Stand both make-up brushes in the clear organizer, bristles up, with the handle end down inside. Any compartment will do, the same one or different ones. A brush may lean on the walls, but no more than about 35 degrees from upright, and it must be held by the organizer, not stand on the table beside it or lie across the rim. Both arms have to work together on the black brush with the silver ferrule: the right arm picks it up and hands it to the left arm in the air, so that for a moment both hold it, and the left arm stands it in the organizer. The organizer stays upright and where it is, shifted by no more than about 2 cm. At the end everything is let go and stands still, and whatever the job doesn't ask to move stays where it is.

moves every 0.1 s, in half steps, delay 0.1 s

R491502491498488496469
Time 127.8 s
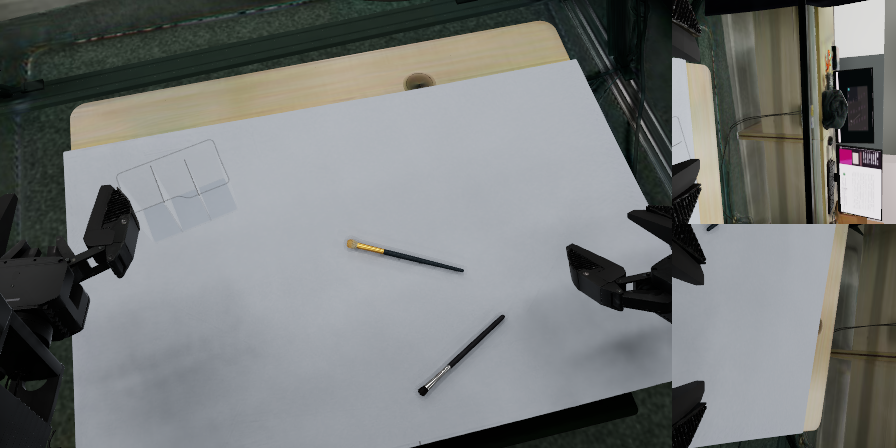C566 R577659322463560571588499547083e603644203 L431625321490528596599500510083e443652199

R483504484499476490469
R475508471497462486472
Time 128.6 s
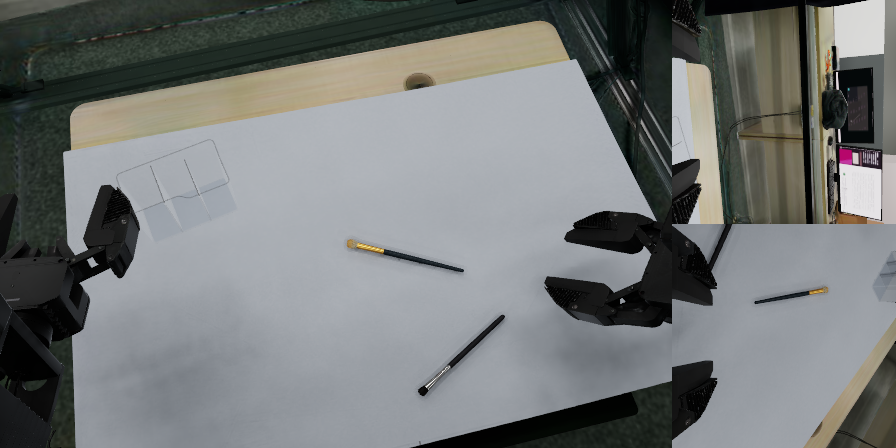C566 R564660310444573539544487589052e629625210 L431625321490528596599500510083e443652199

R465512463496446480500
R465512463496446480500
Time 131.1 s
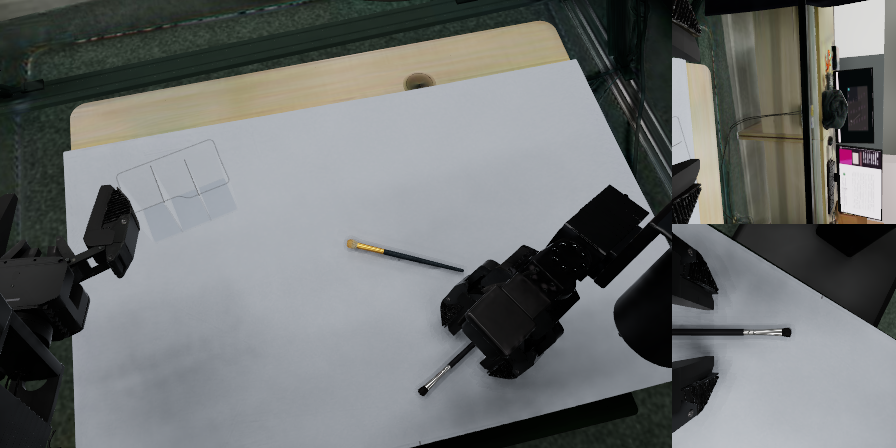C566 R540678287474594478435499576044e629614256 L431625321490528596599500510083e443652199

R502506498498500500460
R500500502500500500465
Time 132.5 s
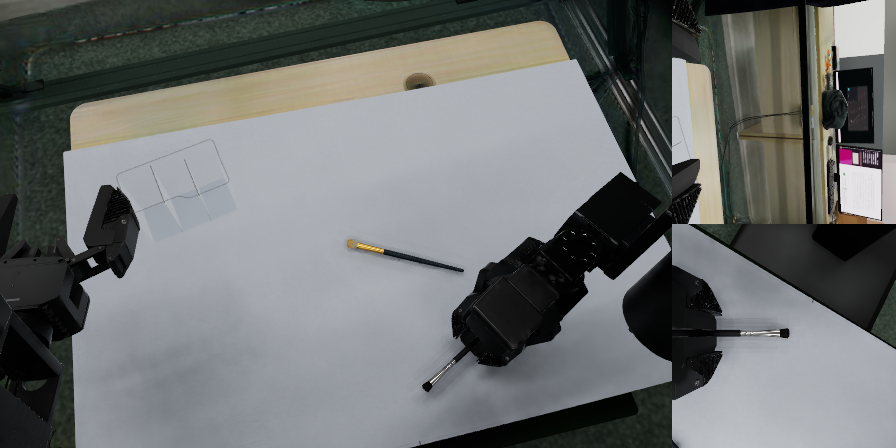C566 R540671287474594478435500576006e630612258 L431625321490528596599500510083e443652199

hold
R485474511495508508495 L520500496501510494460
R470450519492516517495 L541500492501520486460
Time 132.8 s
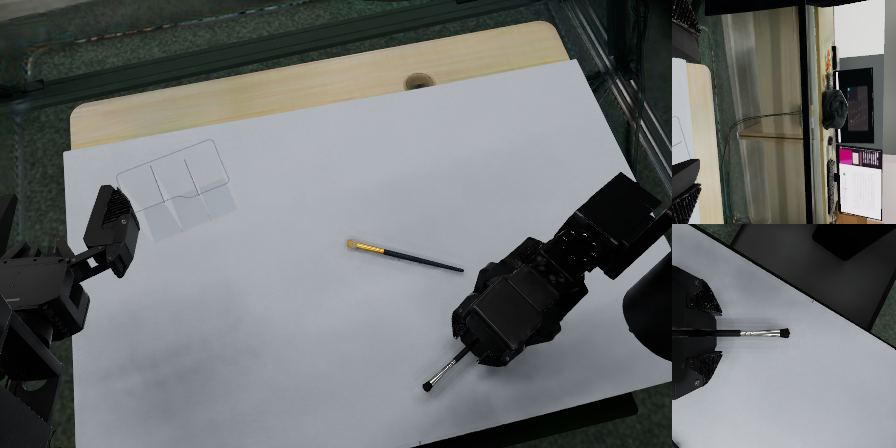C566 R539670286473593477436500577006e630612258 L432625321492528596600500509081e443652199

R452424542489526527495 L562498484502532478463
R439410550485532535495 L576498479500540474476e472492473
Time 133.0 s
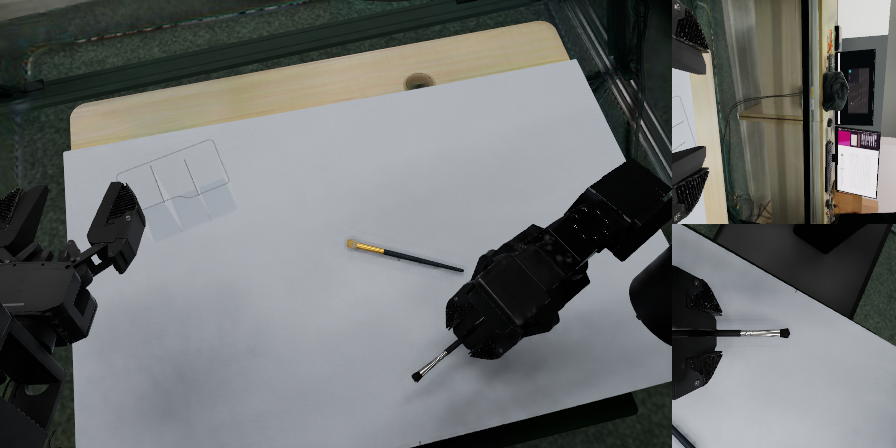C566 R535664288464590475441499581006e629613259 L438624320503527596600493499057e442651198

R432406562484536541495 L580500477501542472492e461488468
R430408564484540543495 L578502477501544472500
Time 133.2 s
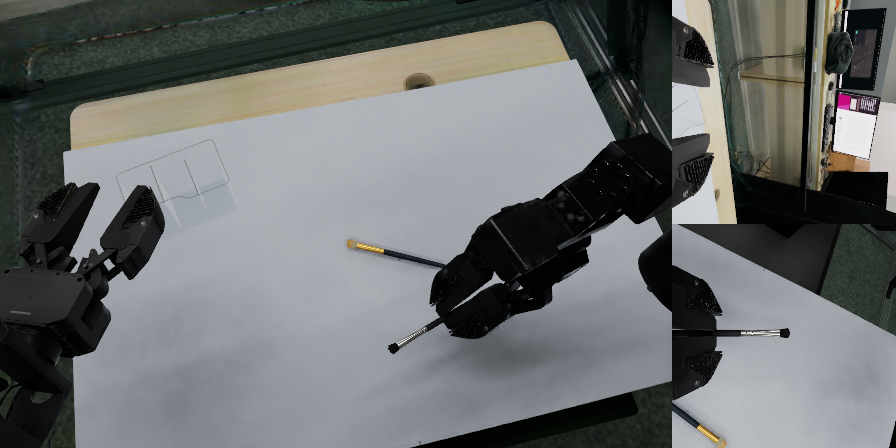C566 R528654293450583475451497587006e626616260 L447624317521525594597483483043e440651196

R428420561482540542495 L585502476501546470500
R426428561480540542495 L584500478501544472500
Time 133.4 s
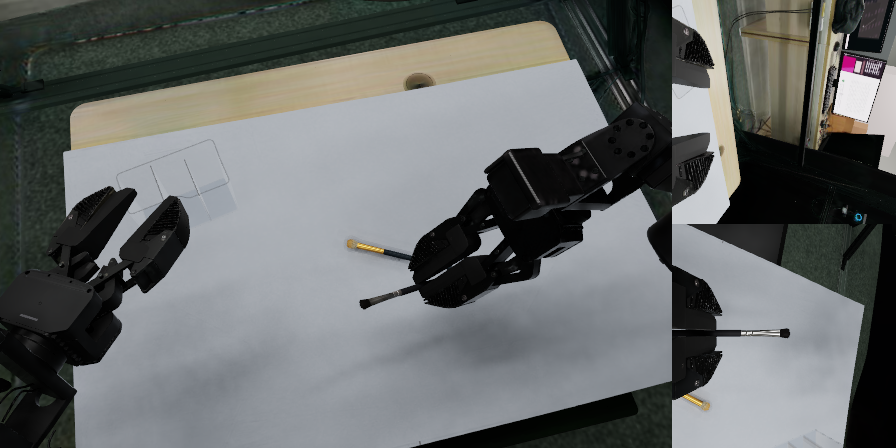C566 R520645299434572478465496594006e622621261 L457624315540521589590473466042e438650193

R432446556480538540495 L588502478501544472500e467486489
R439458550482534537495 L593502477501548470500e466488497
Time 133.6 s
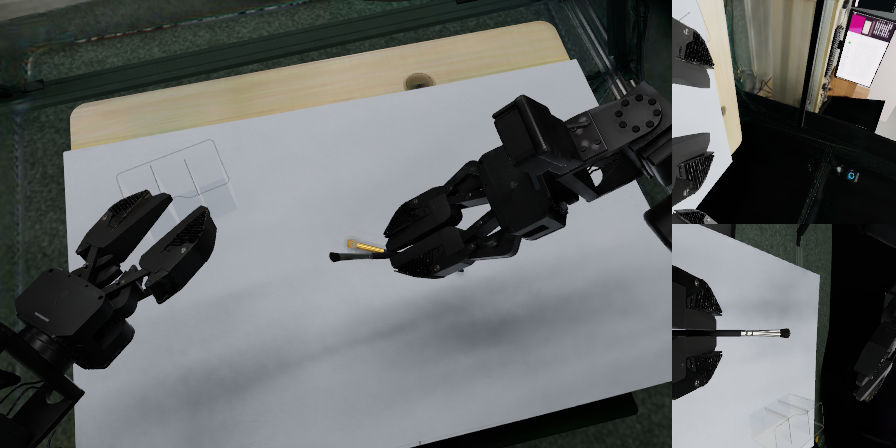C566 R512638305421559484479499598006e615627261 L466623313555516582580465452042e436649193

R456476536485524529495 L582508478498542474500
R467486527490518521495 L574502483500536478500
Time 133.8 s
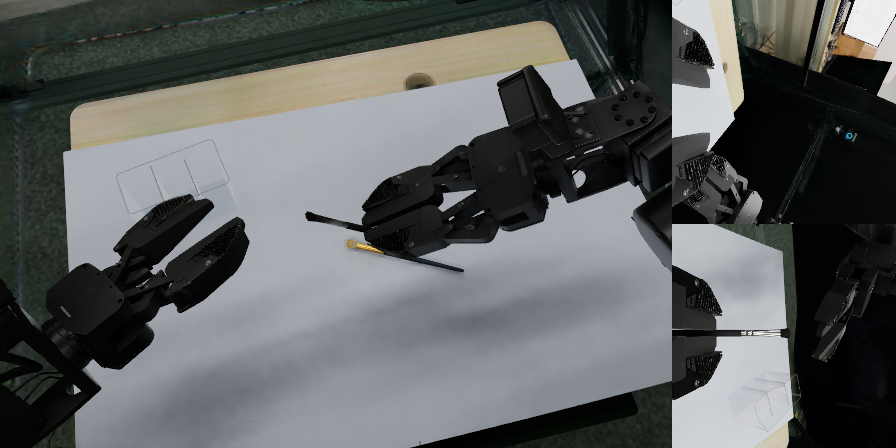C566 R506634310413548490489502599006e609633259 L475623310570509571567457440042e433648192

R485496515493510509495 L557498487502528482500
R496500502 L541500492501520488500
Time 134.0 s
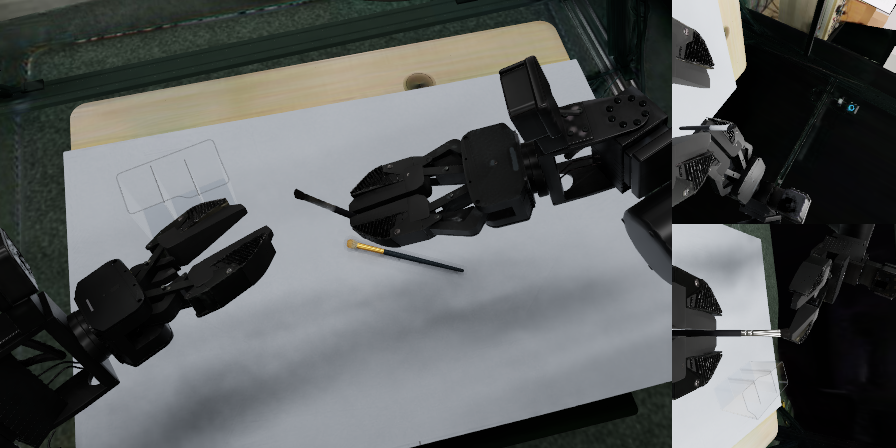C566 R504632312410543493494504600006e606636258 L481623308577504564558453433042e432648194

L520500496501510494500
L506500499
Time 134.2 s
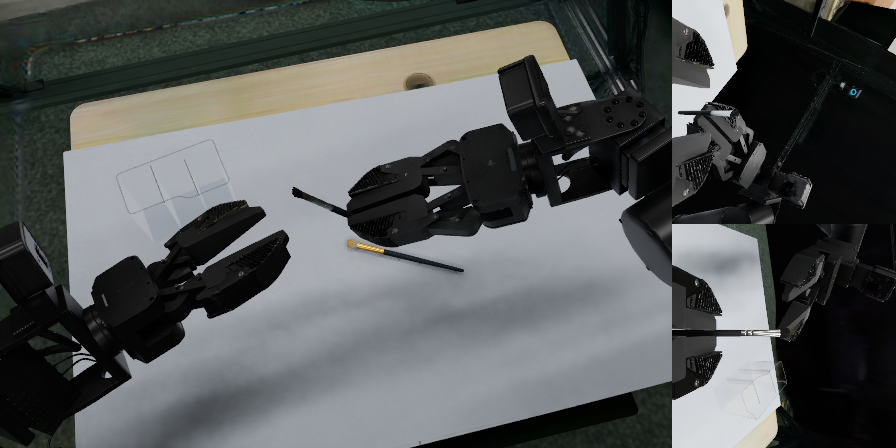C566 R503632312410542493495505600006e605637258 L485623307582500558550451429042e432648195

hold
hold
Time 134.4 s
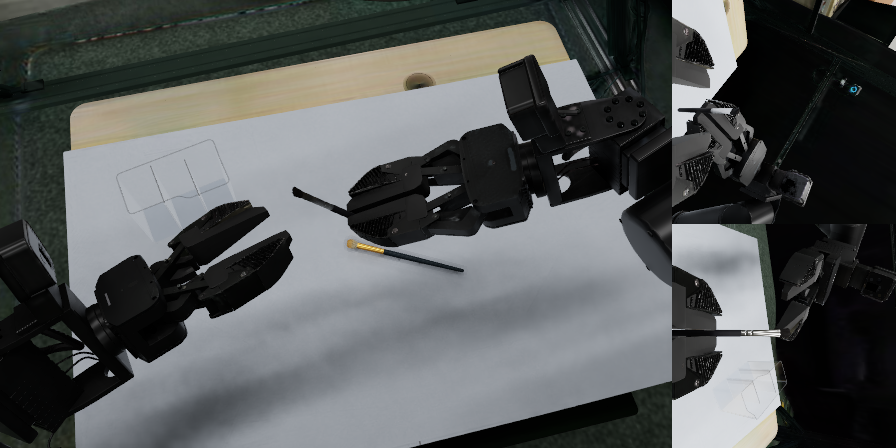C566 R503632312410542493495506600006e605637258 L486623307582499557549450428042e432648196

L525500516500502500483
L547500533500502500483
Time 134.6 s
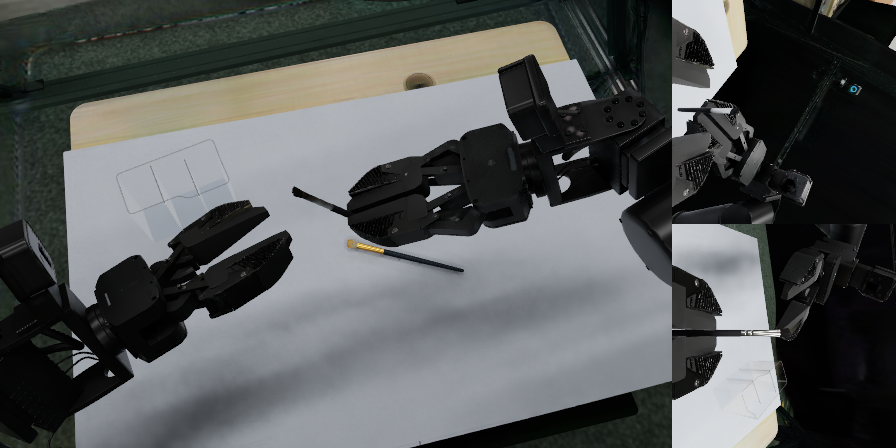C566 R503632312410542493495506600006e605637258 L486623308582499557549450429040e433648196

L555496533500500500487
L550496529500500500495
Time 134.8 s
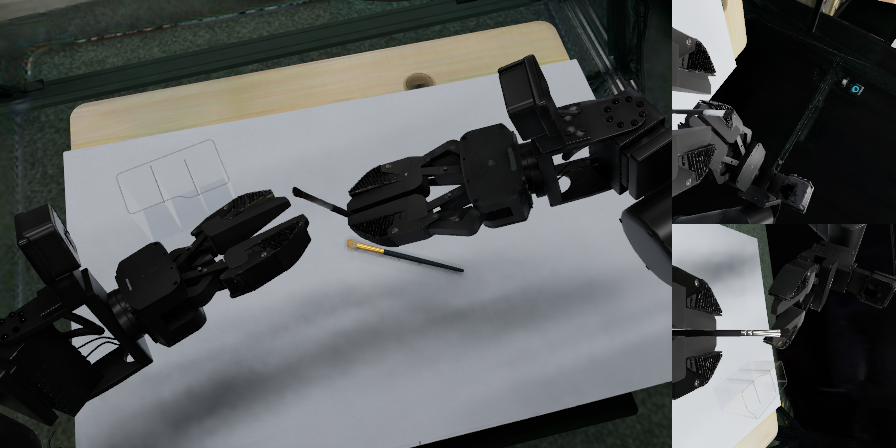C566 R503632312410542493495506600006e605637258 L491623311582500557549450429028e434649200

L529498515500502500473e500500518
L512498505500502500474e491496505
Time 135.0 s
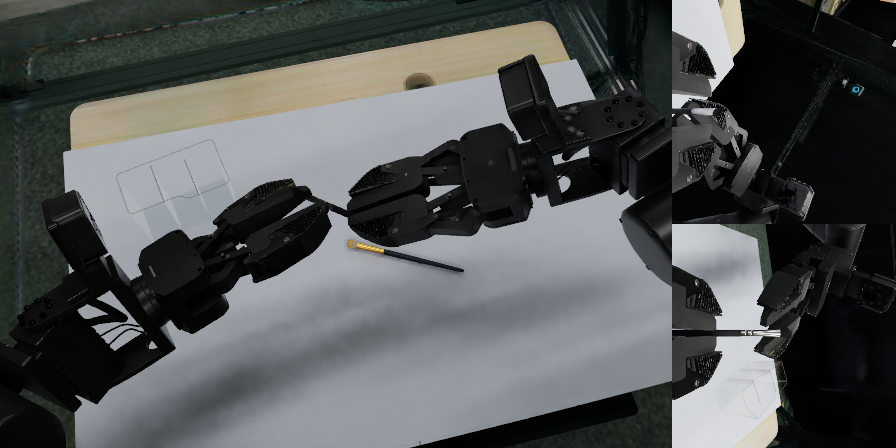C566 R503632312410542493495506600006e605637258 L495623314582500557549450428022e436649203

L500500502500500500483
L500500500500500500495
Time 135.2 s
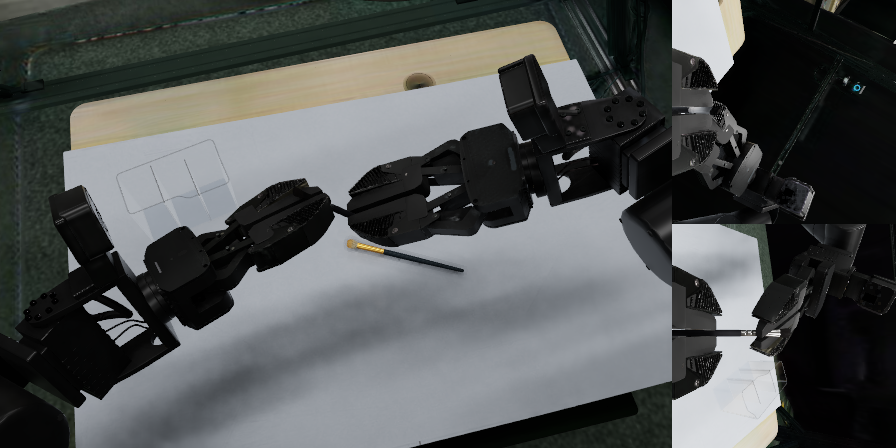C566 R503632313410542493495506600006e605637258 L496623314582500557549450428006e435649203

L500500500500500500495
L500500500500500500495
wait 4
R502500500500500500530
R502500500500500500530
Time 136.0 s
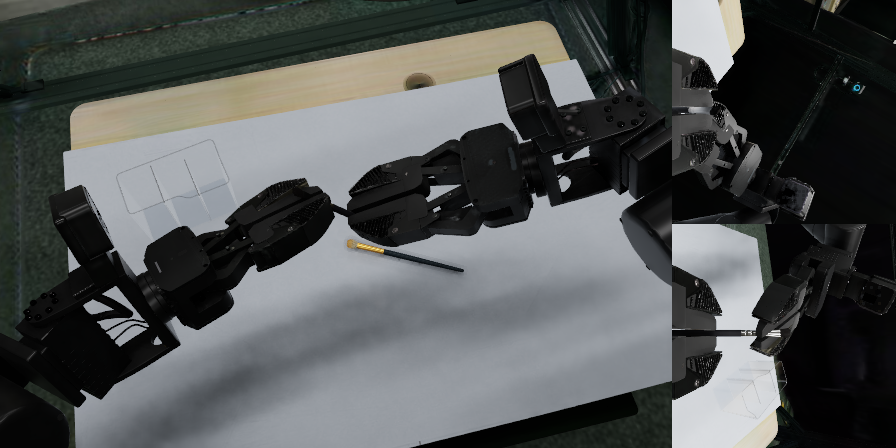C566 R503632313410542493495506600006e605637258 L496623314582500557549450428006e435649203

R518492502500500500525
R532486503500500500511
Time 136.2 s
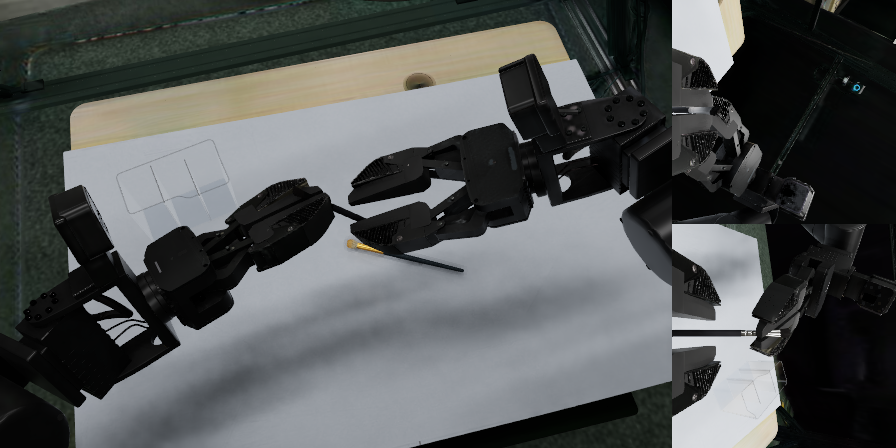C566 R503632313410542493495506600025e605637258 L496623314582500557549450428006e435649203

R522482504501504492520 L479488508499500508495e466486517
R504480500501504486517 L456478516499500514495e448474537
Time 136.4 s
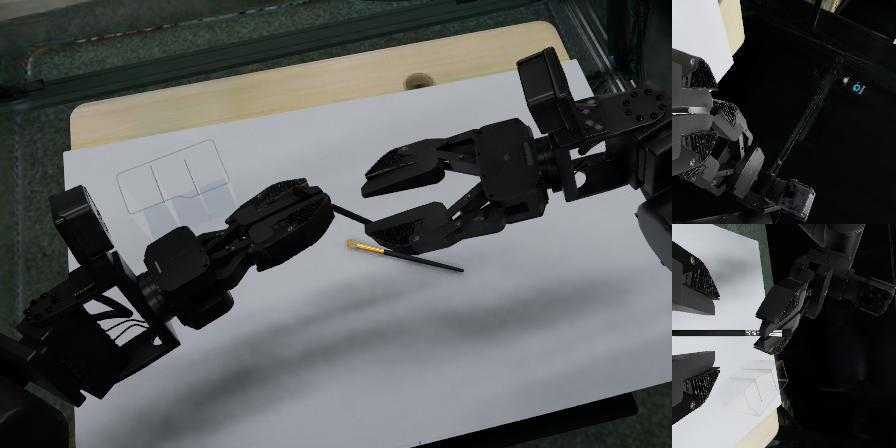C566 R507631313410543493496506600036e607635258 L495623314583500556549450428006e434649204

R476480498502504478513 L421462531502500524495
R460488498499508470506 L402456539501502530495
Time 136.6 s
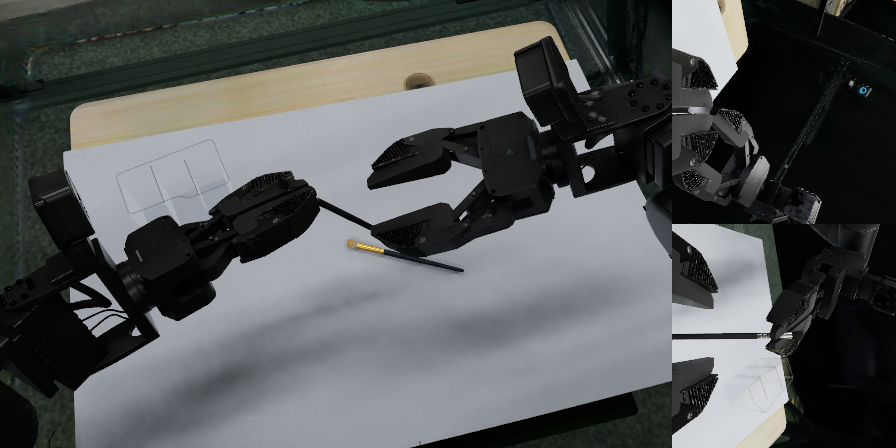C566 R507629313413549495498507600048e606633263 L490621316583506556552453428006e428645208

R456494496501506468500 L389452544501502534495
R460500498501506468500 L390458542501502534495
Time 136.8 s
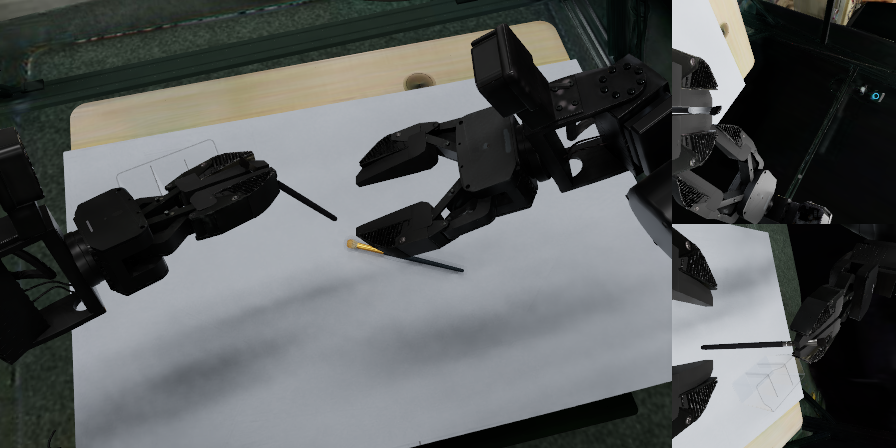C566 R503629313419558497503508600051e602628271 L480617320582516555556459428006e419639216

R470510501501506470500 L392468540501500534495
R483514512503508470500 L396480540499500536495
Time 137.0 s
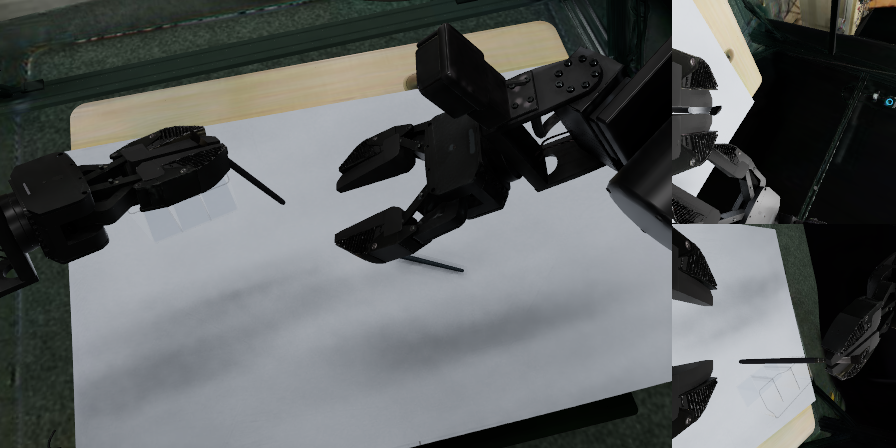C566 R498630311425566497504508600051e600621279 L469613324580525554560466428006e410630221

R492528519501512464500e496374568 L398492539499502536495e430394519
R498538520500512460500e478376562 L396498538499502534495e442400515
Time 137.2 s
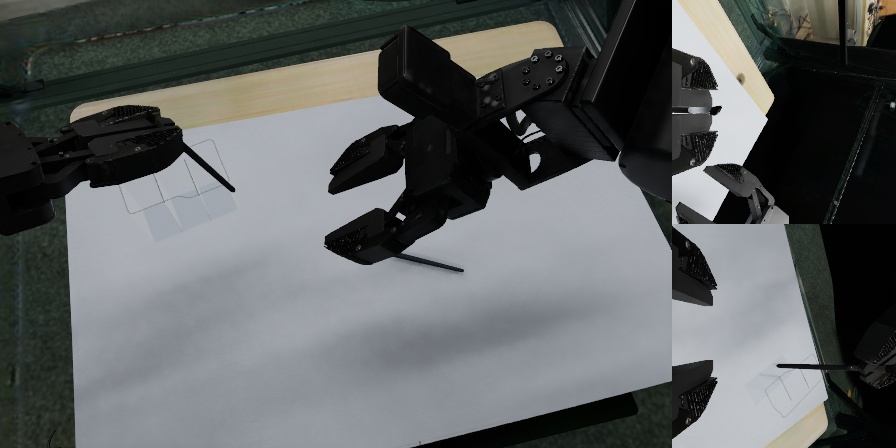C566 R496632311431572499507508599051e600611286 L458612328577535554563473427006e403620224

R513556529500514454500e465386553 L404514535497502532495
R523570532500514454500 L412524534497502530495
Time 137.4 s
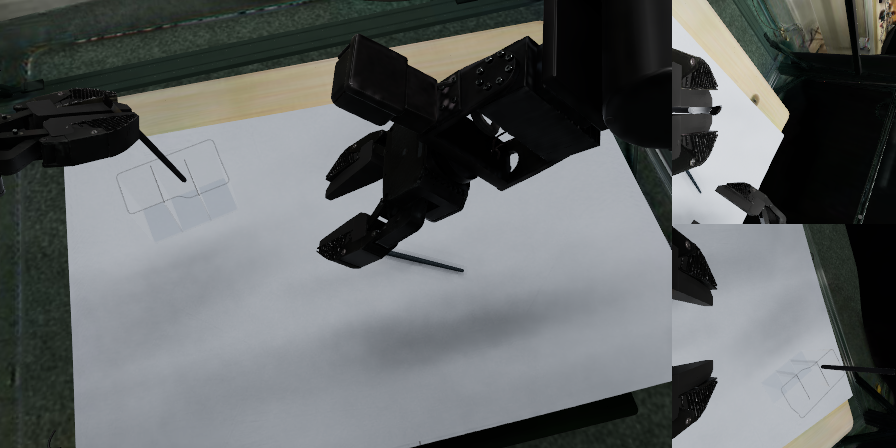C566 R496636313442581501512507599051e597600292 L448613331572545553565480427006e397610225

R536582527498514456500 L444534523498502520495
R548592525498512458500e460452518 L467538513499500512495
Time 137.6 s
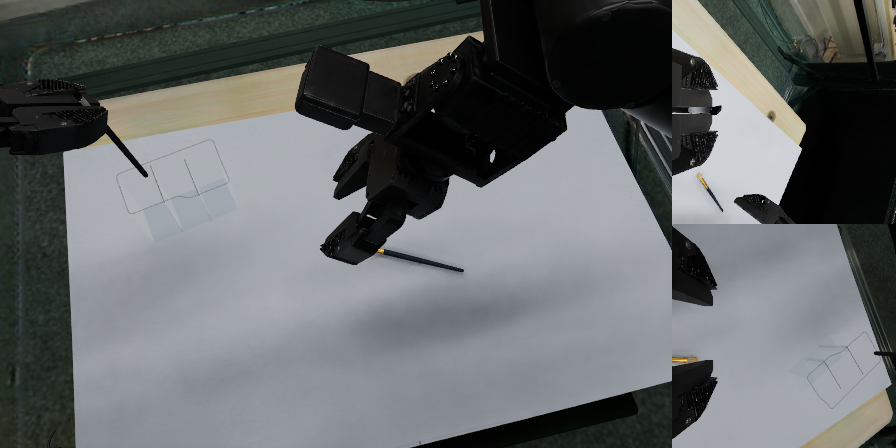C566 R499643315456590504517505598051e592592295 L440615335568552552567486427006e395605226

R554584527497510464500 L490558503
R552574523499508470500 L496572500
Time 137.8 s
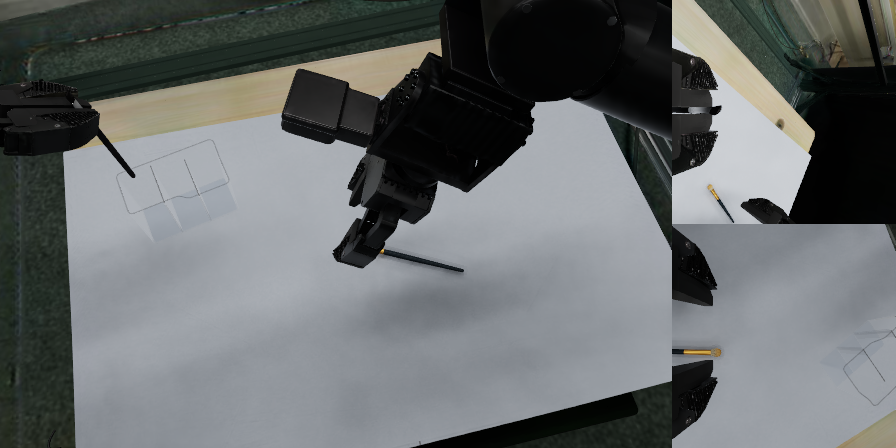C566 R504652318469595504522503598051e589588297 L437619336566554552567488427006e395605226

R540556518500506478500 L500594496
R533544511500504484500 L500604496
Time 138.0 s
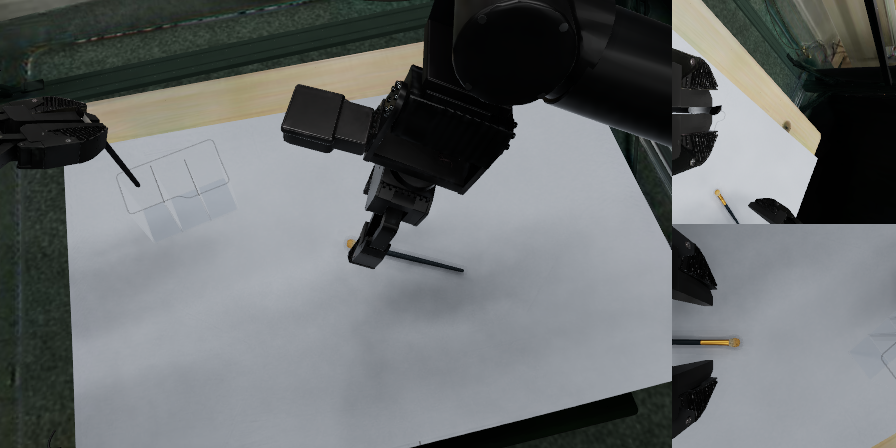C566 R508659320478597504524501597051e586587297 L437627336566554552567489427006e395608224

R517522508501502492500e502476502 L500598496
R506508503e506466503 L504584496
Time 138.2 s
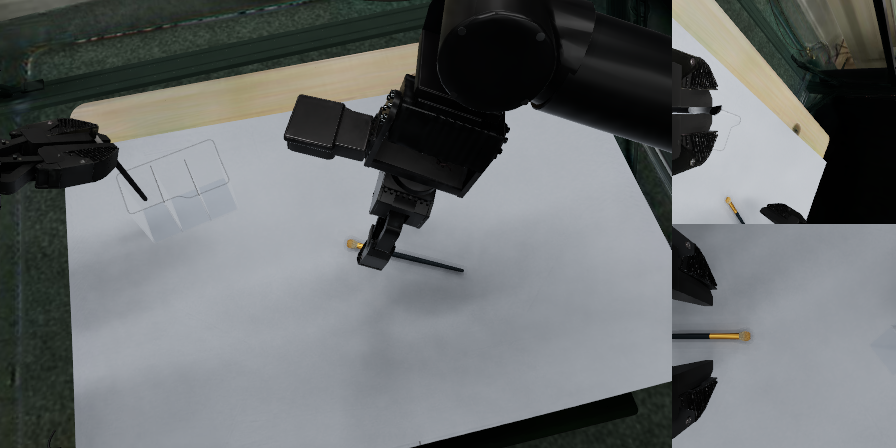C566 R511663320483598504526500597051e585587298 L436637336566554552567489427006e396611221

R504498504 L504560498
L504544498
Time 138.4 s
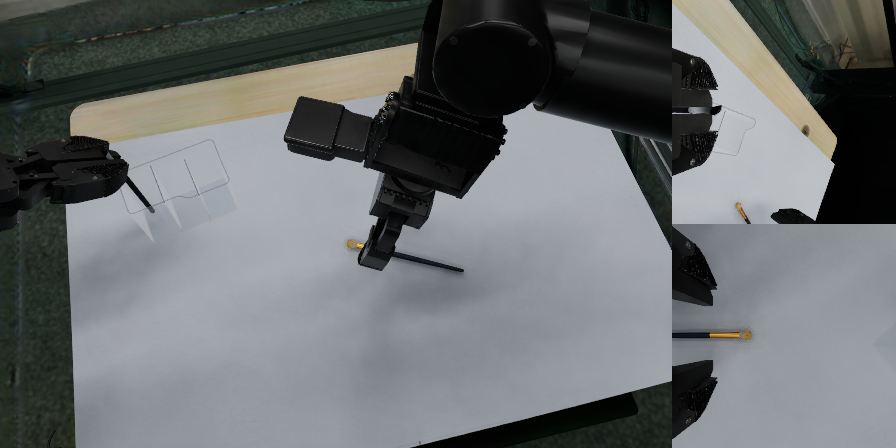C566 R511663321483598505526500597051e586584298 L436644336566554552567488427006e397613220

L504522500
Re504484500 L504508500
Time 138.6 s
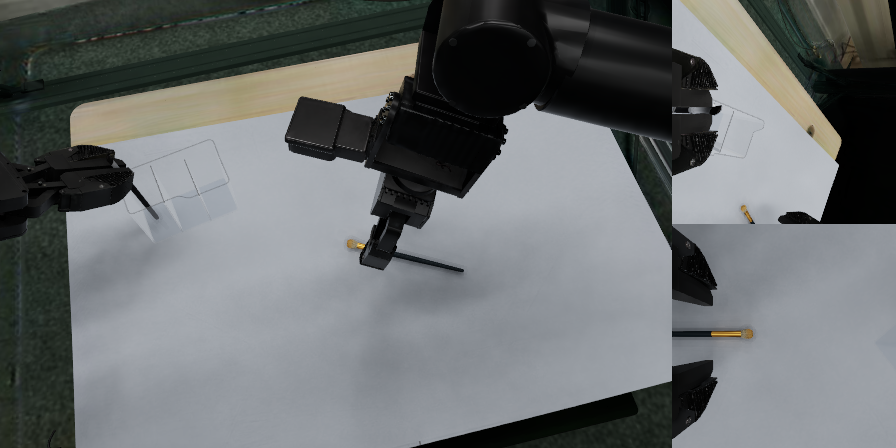C566 R512663321484599505526500597051e586583298 L436647335566554552567488427006e398615220

Re504484500
hold
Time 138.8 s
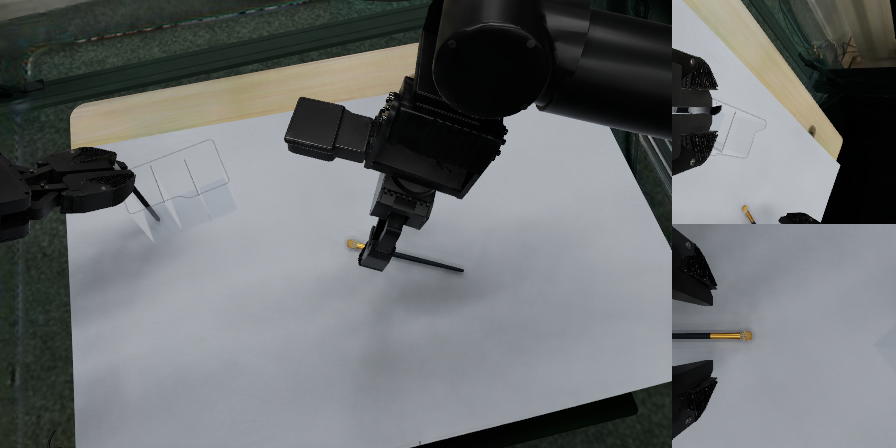C566 R511663321483598504526500597051e586582298 L437648335566554552567488427006e398615220

hold
hold
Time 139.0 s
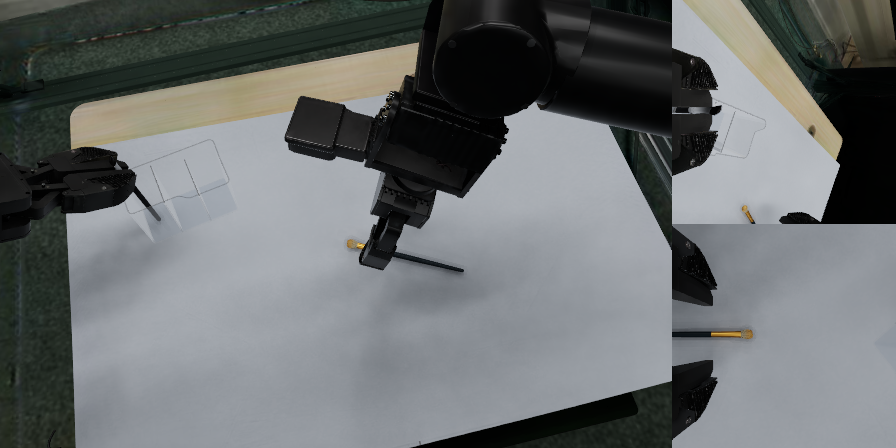C566 R511663321483599505526500597051e586582298 L437648336566554552567488427006e398615220

hold
hold
hold
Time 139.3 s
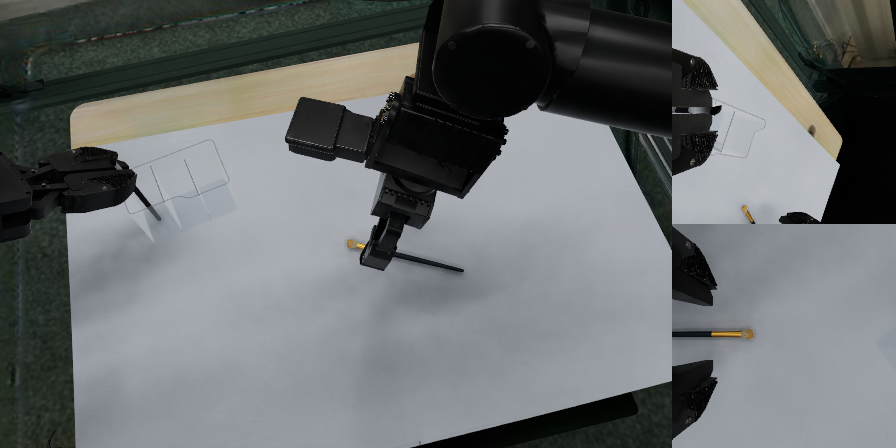C566 R512663321484599505526500597051e586581298 L437648336566554552567488427006e398615220

hold
hold
